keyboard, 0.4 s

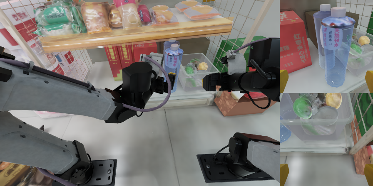R 293 328 367, -1 63 78, 100 0 1, 94. L 46 273 386, 42 13 90, 90 3 -43, 93. Camera 481, -7 70 71, 100 9 0

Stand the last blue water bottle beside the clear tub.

L> d1
